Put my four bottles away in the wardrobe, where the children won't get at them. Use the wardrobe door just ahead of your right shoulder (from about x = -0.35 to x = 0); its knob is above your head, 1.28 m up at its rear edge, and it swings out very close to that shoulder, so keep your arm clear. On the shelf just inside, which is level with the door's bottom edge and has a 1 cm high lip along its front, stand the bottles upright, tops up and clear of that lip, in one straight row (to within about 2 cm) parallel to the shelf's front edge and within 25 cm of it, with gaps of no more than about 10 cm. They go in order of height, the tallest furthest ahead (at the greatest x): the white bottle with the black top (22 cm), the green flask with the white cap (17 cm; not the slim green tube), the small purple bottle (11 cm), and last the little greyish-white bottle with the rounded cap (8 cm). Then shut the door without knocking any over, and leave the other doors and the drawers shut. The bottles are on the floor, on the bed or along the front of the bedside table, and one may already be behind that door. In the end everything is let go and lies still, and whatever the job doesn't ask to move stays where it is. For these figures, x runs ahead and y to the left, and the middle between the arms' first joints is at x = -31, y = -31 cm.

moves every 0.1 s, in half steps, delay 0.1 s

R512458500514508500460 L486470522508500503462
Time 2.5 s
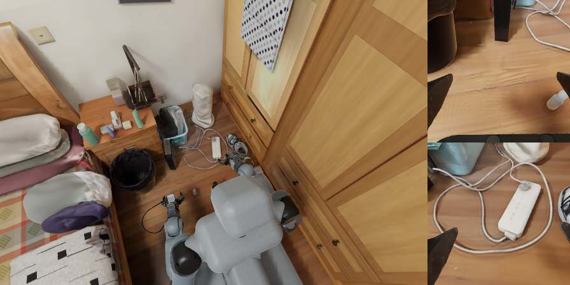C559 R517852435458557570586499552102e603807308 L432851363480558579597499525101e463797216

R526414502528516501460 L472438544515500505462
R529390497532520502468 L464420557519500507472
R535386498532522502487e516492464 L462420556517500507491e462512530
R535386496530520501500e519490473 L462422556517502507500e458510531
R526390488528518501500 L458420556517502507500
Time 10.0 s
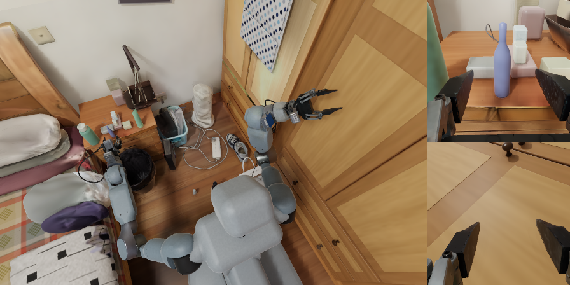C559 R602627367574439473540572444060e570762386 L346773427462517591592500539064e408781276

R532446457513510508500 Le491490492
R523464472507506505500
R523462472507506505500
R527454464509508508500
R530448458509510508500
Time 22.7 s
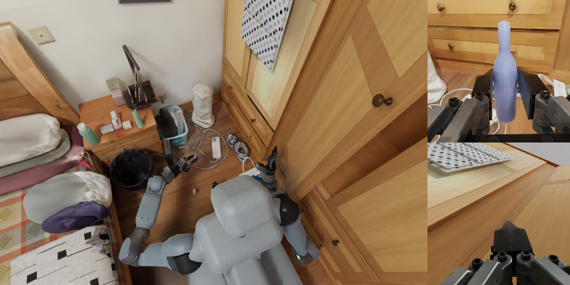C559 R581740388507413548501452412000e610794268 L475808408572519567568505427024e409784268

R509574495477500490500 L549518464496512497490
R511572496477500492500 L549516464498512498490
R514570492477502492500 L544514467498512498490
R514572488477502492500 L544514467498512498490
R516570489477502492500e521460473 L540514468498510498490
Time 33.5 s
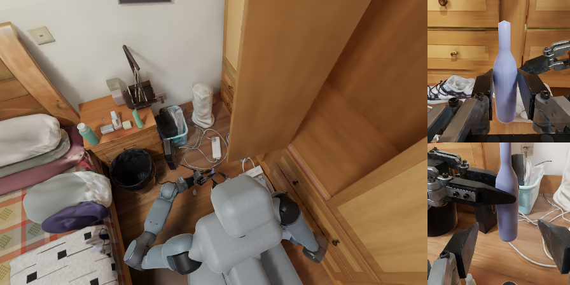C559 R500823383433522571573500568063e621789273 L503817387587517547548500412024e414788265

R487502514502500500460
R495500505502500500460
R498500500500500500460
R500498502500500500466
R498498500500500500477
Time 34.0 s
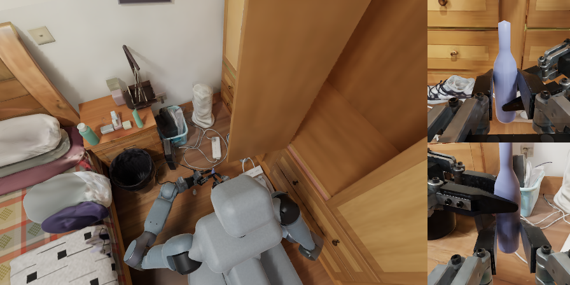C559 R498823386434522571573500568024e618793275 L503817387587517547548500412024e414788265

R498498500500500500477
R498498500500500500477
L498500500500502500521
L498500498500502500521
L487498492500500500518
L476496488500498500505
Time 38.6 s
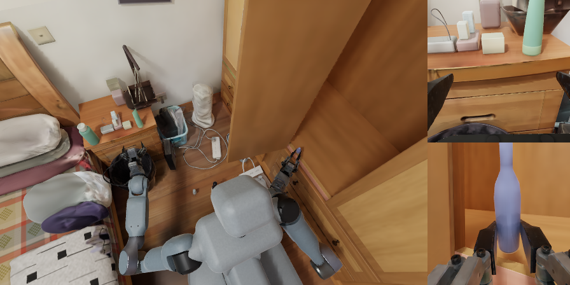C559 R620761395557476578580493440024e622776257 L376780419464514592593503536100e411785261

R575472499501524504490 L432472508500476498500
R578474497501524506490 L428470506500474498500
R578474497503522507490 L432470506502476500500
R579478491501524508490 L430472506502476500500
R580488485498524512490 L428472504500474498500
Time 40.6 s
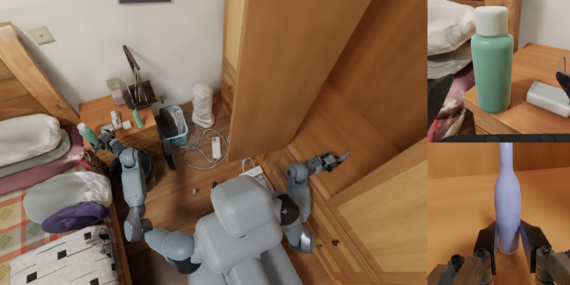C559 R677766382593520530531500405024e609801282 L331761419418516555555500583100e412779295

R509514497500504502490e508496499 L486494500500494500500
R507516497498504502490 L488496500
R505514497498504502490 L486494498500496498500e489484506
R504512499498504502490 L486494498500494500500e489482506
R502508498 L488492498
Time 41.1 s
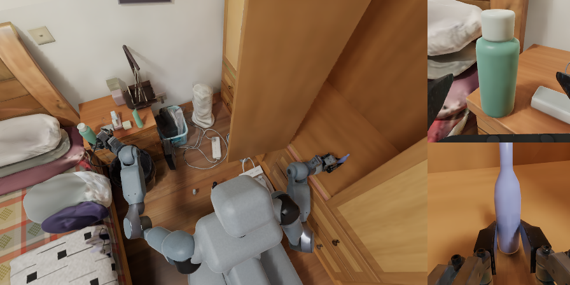C559 R678770381594522527528499404024e609801283 L329761419416517552552499585100e412777297

L494498499
L494500497
L494498497
L494498497
L494500497
L496500497
hold
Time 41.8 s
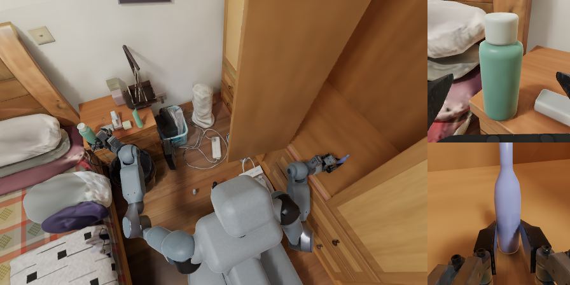C559 R678770381594522526527499404024e609801283 L328760419415517551551500586100e411775299

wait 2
L473506516
L448514530
L453516522
L455518525
L449518534
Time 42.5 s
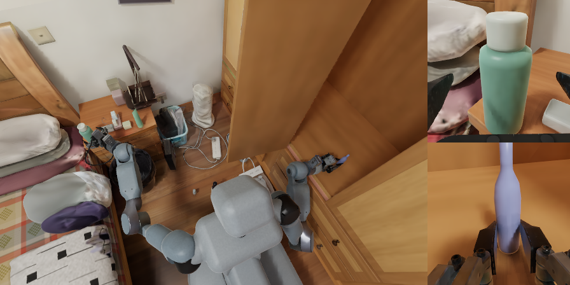C559 R678770381594522526527499404024e609801283 L319762424415516551551499586100e410771302

L457516525
L469514515
L477510516
R500500500500500500525 L488506510498500498460
R500500500500500500525 L497504504498500498460
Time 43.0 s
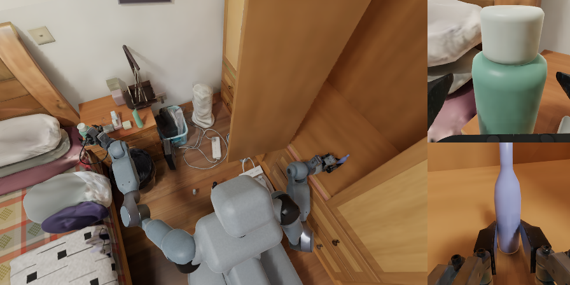C559 R678770381594522526527499404025e609801283 L310764428415517550551500586096e410766309

R500498500500500500521 L503500505500502500460
R500496500502500500507 L504502503500502500460
L502502502500500500460
L502502500500500500460
L502502500500500500460
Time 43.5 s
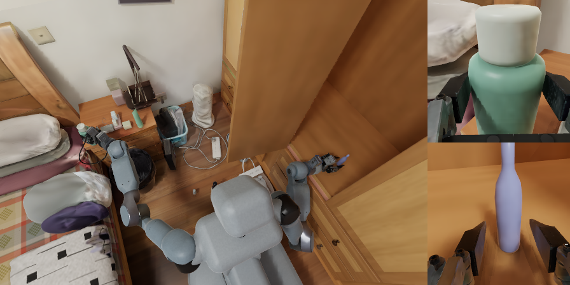C559 R678771381594522526527499404047e609801283 L310764429416517551551500586063e410765309

hold
L502476500
L502454500
L498454502
L496446499
L496452497
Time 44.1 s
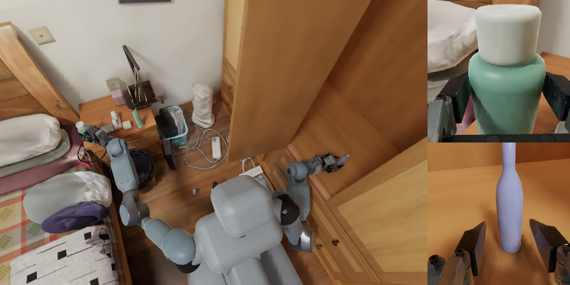C559 R678770381594522526527499404047e609801283 L311760429416518551552500586063e410763310

L496448499
L496452499
L498462500
L496466497
L496468497
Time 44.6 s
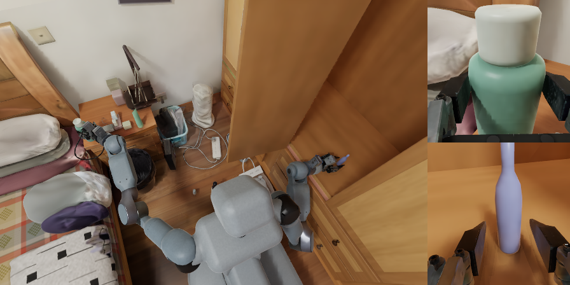C559 R678770381594522526527499404047e609801283 L311753429416518551552500586063e409761311

L496468497
L498468500
L498468498
L498476498
L496482497
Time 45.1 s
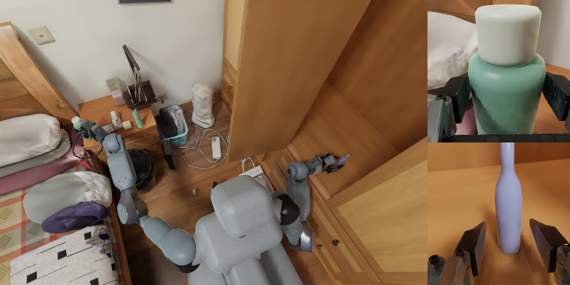C559 R678770381594522526527499404047e609801283 L311749429416518551552500586063e409760311

L496486497
L496486497
L496486499
L496486499
L496488497
L498494498
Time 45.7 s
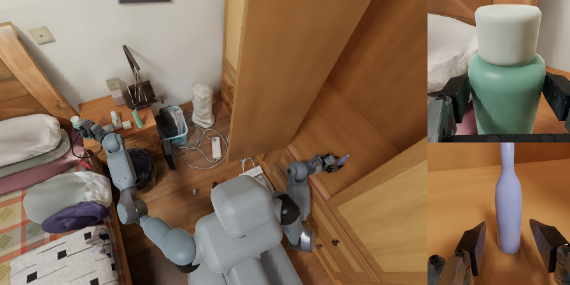C559 R678770381594522526527499404047e609801283 L310748429416517551551500586063e408759311

L500496500
hold
hold
R483498495500496500500 L532502505500514502490
R467494490500492498500 L561506511501528506490
R465494492498492498500 L558510506501526506490
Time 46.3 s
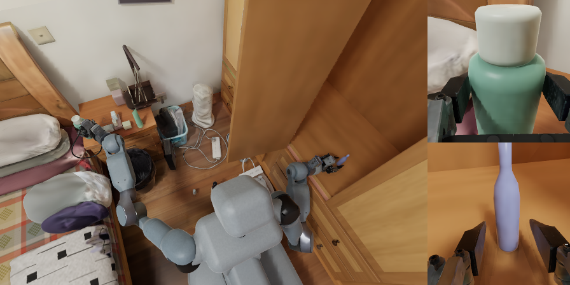C559 R676769380594521528529500404047e609801282 L316747430420515559559500581063e407762306

R459480503501492492500 L562516505499524504490
R451464512507492485500 L570514506499528504490
R453466516507492485500 L564516503499526504490
R457472525505488483500 L563518499497524504490
R460470532507486481500e501492482 L571520500498526502490
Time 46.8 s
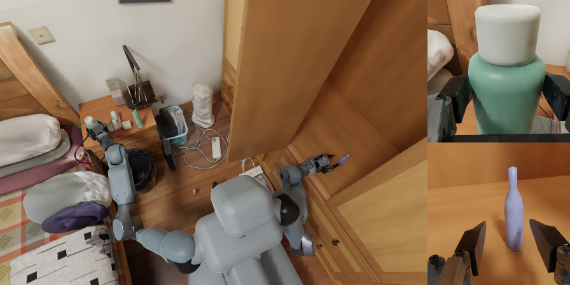C559 R667760381594508534534502406047e610798276 L331750431435513575576503565063e403767292

R462474534505486481500e495496485 L569520500498526502490e482500442
R460482530505484483500 L567522497498526502490e481496444
R458488529505482483500 L570522496497526504490
R459488527503482482500e506478465 L574526497498526502490
R455494525501480484540e505476462 L574526495498526502490
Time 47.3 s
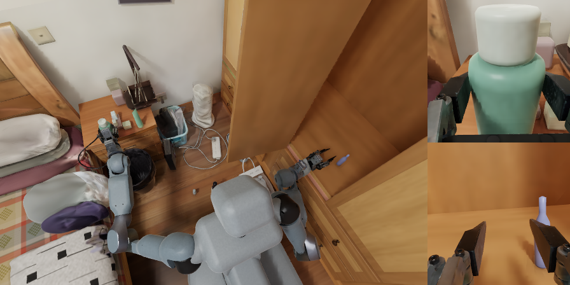C559 R657752388588488546547501412047e612794270 L349755431454513588589505546063e399768279

R454500520501480484540 L572524492498526502490
R454498518501480484540 L570524492498524502490
R451504516500478486524 L570524492498524500490
R449508513498476486513 L572526492496524499490
R449510512498478486505 L569526490496524499490
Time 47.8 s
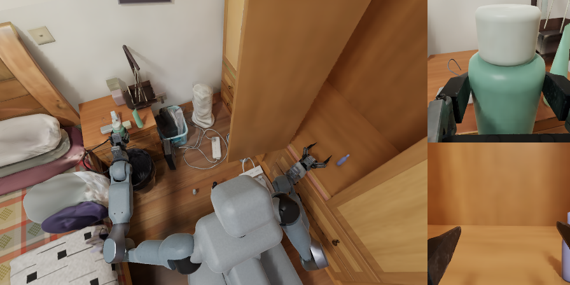C559 R647750392577476559560497420098e616786262 L366759430473514595596507527063e398767271

R448512505498478487500e540436466 L569524490498524500490
R444518505496476489500e544428467 L567526487498522500490
R445518503496476489500 L569526488496522499490
R441522498496474489500 L571526486496524499490
R440526496493474491500 L569522486498524500490
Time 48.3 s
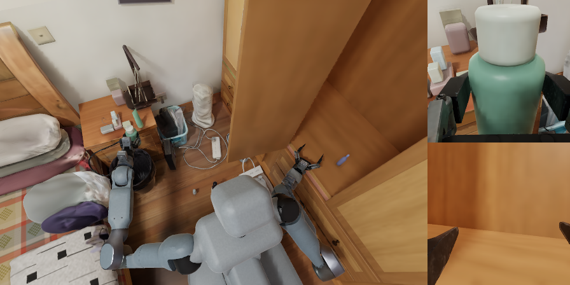C559 R634750392560467572574490434101e623772253 L384764428494516598600508505063e397765265

R442530494493476493500e530434481 L566524485498522500490
R439534491493476493500e529438487 L568526485496522499490
R435542491491474492500 L568526483496522499490
R437546489491476494500 L568524483498522500490
R437544489490478496500 L566524483498522500490
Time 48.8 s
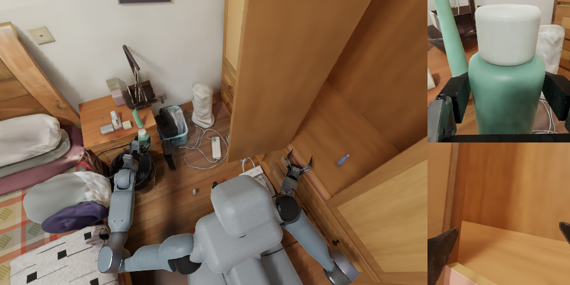C559 R617756390538465586587482454101e628757248 L403770424516518597598508482063e396764261

R437546491490478496500 L568524481496522497490
R437546489492478497500 L566524481496520497490e507512495
R437548489492478497500 L566522481498520498490e507514497
R435548491490480498500 L568522481498522498490
R437546491490480498500 L566520481498522498490
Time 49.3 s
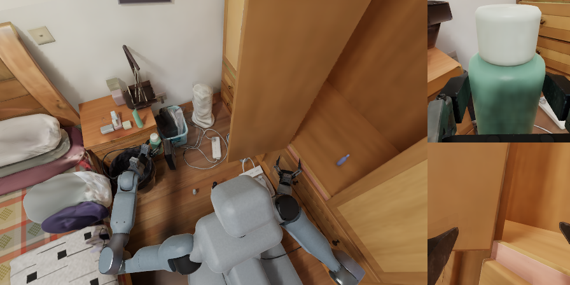C559 R603764388522468592593477470101e630751247 L419775420533520592593507465063e397765260

R435544489490480498500 L569522479498520498490
R435546489490482498500 L569520479498520498490
R435544489490482498500 L571522478498522498490
R435542491490482500500 L570522480499522496490
R433540490490484500500 L569520479499522496490
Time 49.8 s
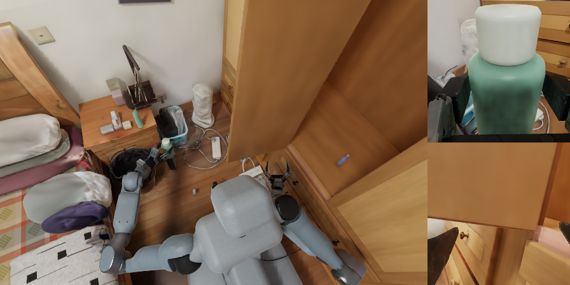C559 R585774386504475597596473489101e632751249 L438780414552521583584505446063e397766261

R433538490490484500500 L567520479498520498490
R432538492490482500500 L563520478498520498490
R430538492490482500500 L569518477499522496490
R433538490490484500500 L567518479499520496490
R433538490488484500500 L565518479500520498490
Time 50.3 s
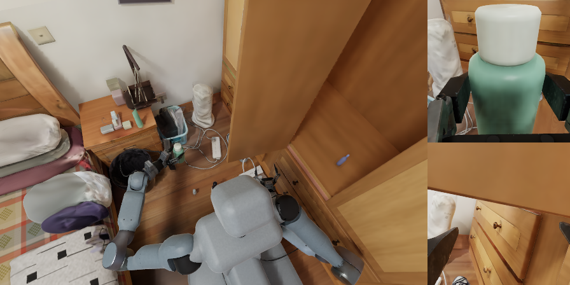C559 R569782384490482598596472505101e634754252 L455785408567520571572503431063e399769264

R430536492488482500500 L565518477500520498490
R430534492489482502500 L565518477498520498490e515524517
R430534492489484502500 L565518475498520498490e517526519
R430536492487482502500 L565518475499520496490
R430532492487482502500 L563520474499520496490
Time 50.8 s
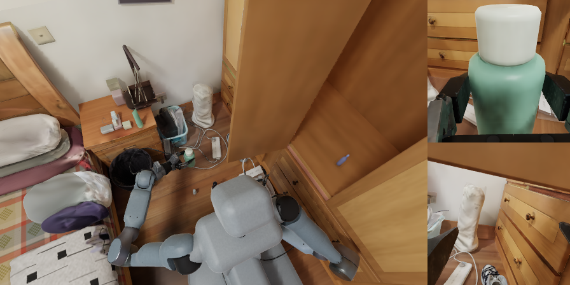C559 R554789383477490597594473520101e635759256 L471789402578520559559503420063e401773268

R431530490487482504500 L565520475497520495490
R429530490487480506500 L565516475499520496490
R429530490487480504500 L565516475498520498490
R429530490485480504500 L563518474498520498490
R427528487485478505500 L566518473499522496490
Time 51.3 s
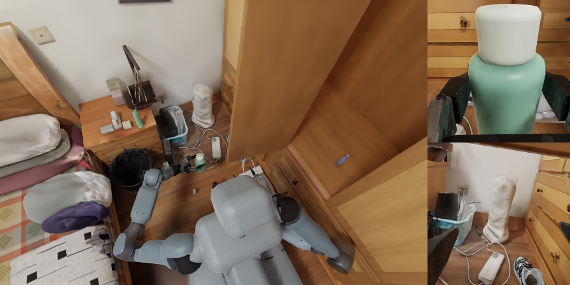C559 R537796381461500592590479538101e636764262 L487794395588519543543501410063e404777274

R429524488487478506500 L564518472499522496490
R431524488487480506500 L563518474498520498490
R435524489487480506500 L561516476498518498490
R443522488489480506500 L557514475498516498490
R459518489491486505500 L540510483498512498490
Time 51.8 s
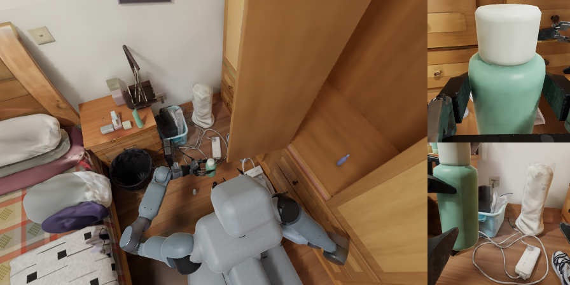C559 R520802379444507582582490557101e637771270 L505799388595518525525500403063e409781281

R463516490491488503500 L517502493498506498490
R464514488491488503500
R469512489493490503500
R473514489493490503500
R477514490494492501500
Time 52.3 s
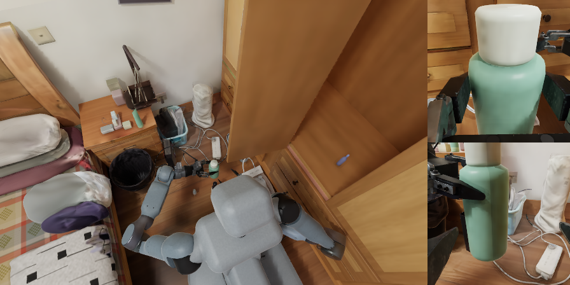C559 R513804378437510577577496564101e637775275 L507799387596518522523500403063e410782283

R481510491496494501500
R481510491496494501500
R481512491496492501500
R481510491496492501500
R487508492
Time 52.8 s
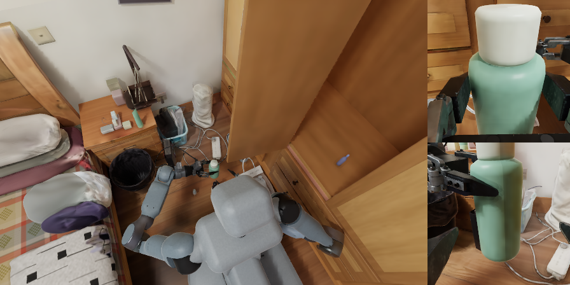C559 R510805378433511574574498567101e637776277 L507799387596517522523500403063e410782283

R493506491
R495508491
R495508491
R495508491
R495508491
R497504493
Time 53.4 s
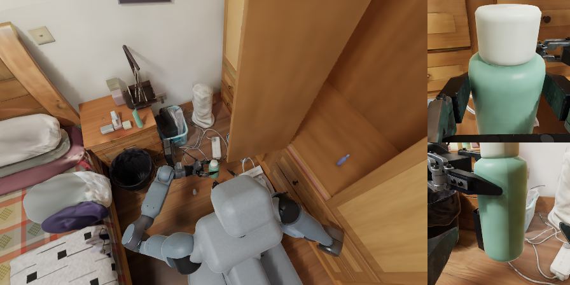C559 R509806377432512573573499568101e637777278 L507799387596517522523500403063e410782283

R499502496
hold
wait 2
R478504521
R454506541500500502500
R447500550
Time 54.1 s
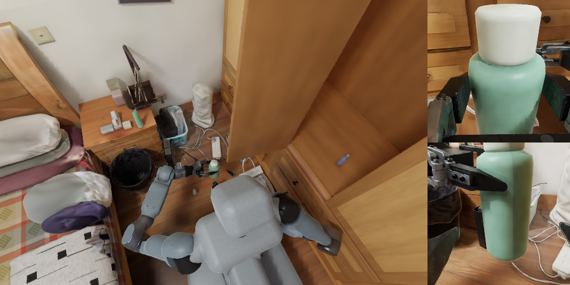C559 R504808380432513572573499569101e634781280 L507799387596517522523499403063e410782283

R453502547
R460502544
R477502526500502502460
R492498511500502502460
R498500502500500500460
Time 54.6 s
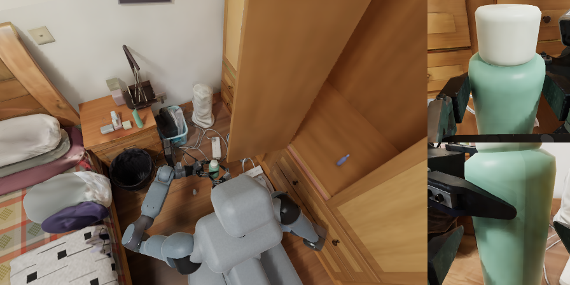C559 R497808388432512573573500568072e625791285 L507799387596517522523499403063e410782283

R500500502500500500460
R498498500500498500460
R498498500500498500460
R498498500500500500460
L500500498502500500520
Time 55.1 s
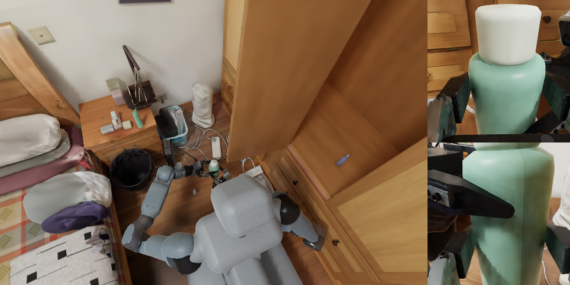C559 R497808388433512573573500568064e625792285 L507799387596517522523499403063e409781282

L500500498502500500520
L475496492500500500518
R502496502 L445494488498500502506
R531500497504510499490 L433500488
R561502490509518497490 L437506491
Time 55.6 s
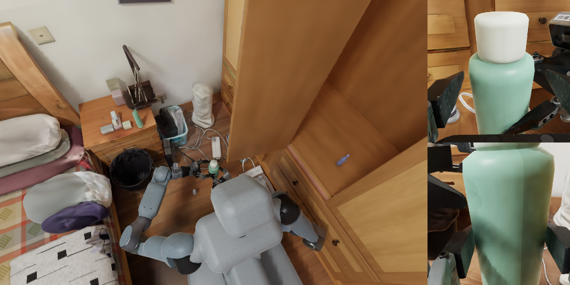C559 R498808388434511574575498566064e626790283 L499797384596517521522499402082e407780280

R572508484509520495490 L441508490499498504500
R575506487509520493490 L453530492497494506500
R577502489509520493490 L465550492497494508500
R577500491509520493490 L473562489495494507500
R579496491511522494490 L479564490497494508500
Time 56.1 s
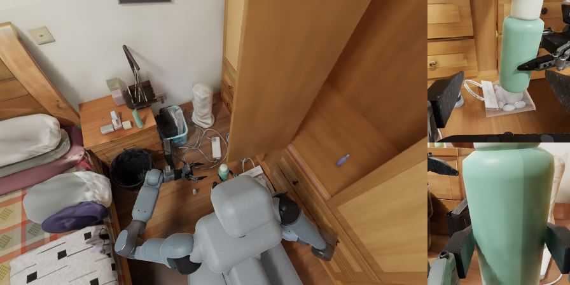C559 R514809384447508584584491554064e629782273 L490803382595520524524499403082e405777275

R579492491511522496490 L487568492497494508500
R577494491509520495490 L491568492495494507500
R576488495509522495490 L493568493495494507500
R576480497511522496490 L495570491495494507500
R574476497511522496490 L499568492495494507500
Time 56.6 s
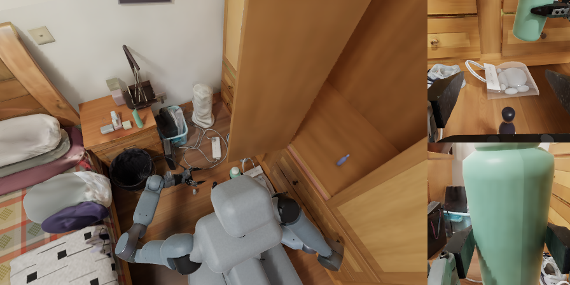C559 R534806381465500594592484535064e631773262 L488820381592527528530498405082e406779272

R573470499511522496490 L501566492497494508512
R573464500511522498490 L501566492497494508512
R571462502511522498490 L502568490495494507509
R568460506513522498490 L504566490497494508500
R566456507513520498490 L504564490497494508500
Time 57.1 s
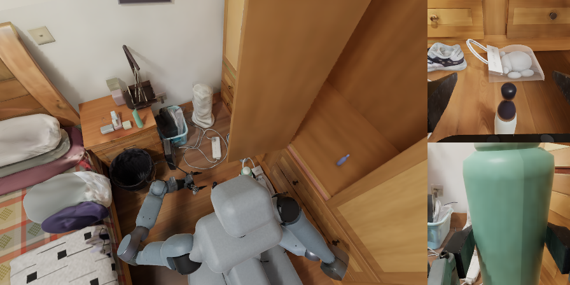C559 R550798380483492598597480515064e629767255 L488835380588534533535498407094e408782270

R568452508513520498490 L504564490495496505500e518522491
R544466506509514497490 L501544492e515518495
R544466506509514497490 L501542494497496504500
R556458508511518498490 L499550496499494508500
R565448509513522498490 L506560491497494508500
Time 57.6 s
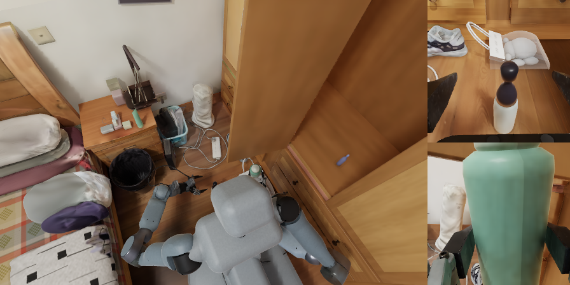C559 R563789382497485599598479499064e627764251 L489847379585538536539498408094e411785268

R546460506510514500490 L504546490
R545460508510514500490e507498505 L503540492497498504500
R555454510511518498490e507500507 L501542494499496506500
R559444510513520498490 L504546490497496506500
R543458508510514500490 L502536490
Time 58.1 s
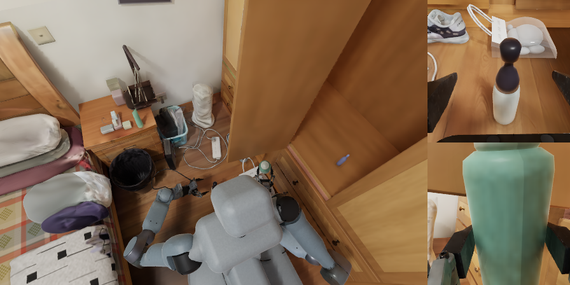C559 R576779383512477597597480483064e626763250 L490857378583542538542498409094e413788268

R545458508510514500490 L501534494497498504500
R555452510510518500490e505506509 L501540494499496506500
R563442511512522500490e506508513 L504544490499496506500
R541456509510514500490 L502532490
R543458511510514500490 L501524494
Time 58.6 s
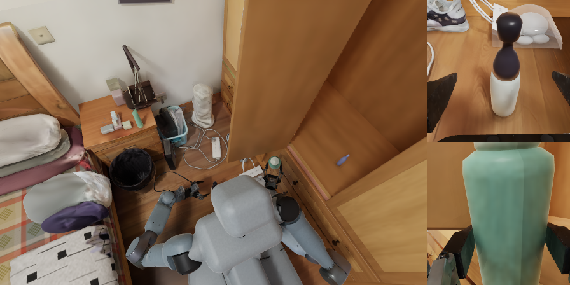C559 R586770385524471593594483470064e626764250 L491864377580545539544499410094e415789267

R554452514510518500490 L499524496498498502500
R563442513512520500490 L499526494
R545456510510514500490e502512511 L499522492497498504500
R547460512510514500490e502516514 L499522494
R556456516508518501490 L503522492499500504500
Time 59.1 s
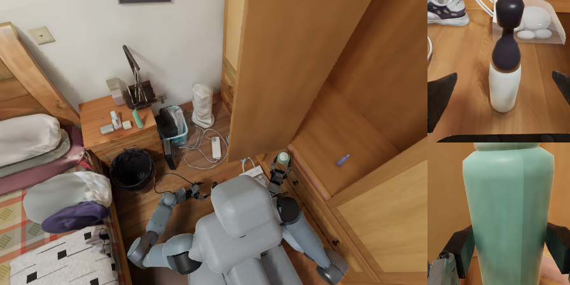C559 R599761388538466586589487456064e624769252 L491868376579546540546499411094e416791267

R564446515510520502490 L501526494
R568450516510520504490 L501526492499498504500
R570458516508522503490 L499528494
R568460516508520503490 L502526490497498504500
R570464516505520505490 L501526494
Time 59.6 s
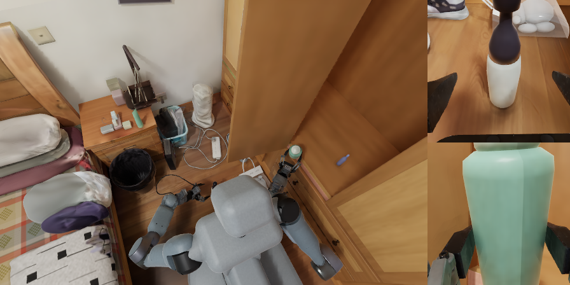C559 R615753393553465577581493441064e622777257 L492873376577548542547500412094e418792267

R574470517503520505490 L501526492497498504500
R573470515501520506490 L501526492e514510492
R575476515499520508490 L499520492e510508492
R575478513499518508490 L499510496
R575480511499518508490 L496504497
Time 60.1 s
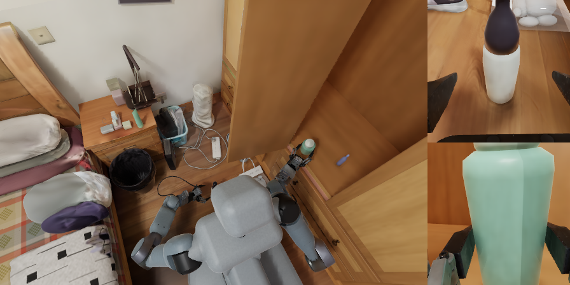C559 R633750398568473568571498429064e620785264 L493877375576549542548500412094e419794267

R578486509496518511490 L496504497
R580488508494518513490 L496504497
R578486505494518511490 L498504498
R579488503494518513490 L498504498
R581494500491516515490e484534548 L498504498
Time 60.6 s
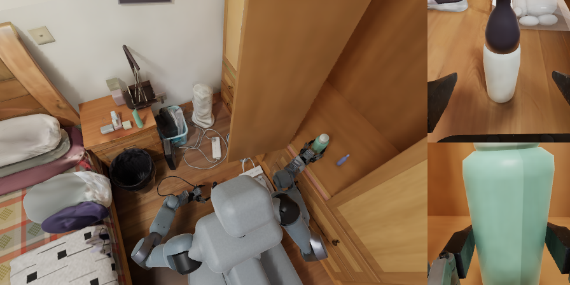C559 R651752402579489560561500421064e618792274 L492877375576549542548500412094e420794267

R582494498491516515490e488528549
R576502493491516515490
R566504493492514513490
R556506491492512511490
R546502492494510509490
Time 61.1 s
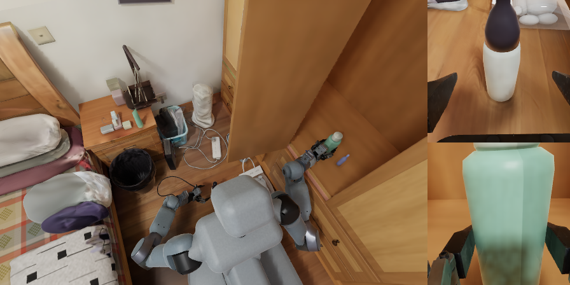C559 R666756402585506553553499415064e616797284 L492877375576550542548500412094e420794267

R538498492497508506490e526488517
R526502492500508502490e532482503
R519506493498506500490
R511514496
R509512497498504502490
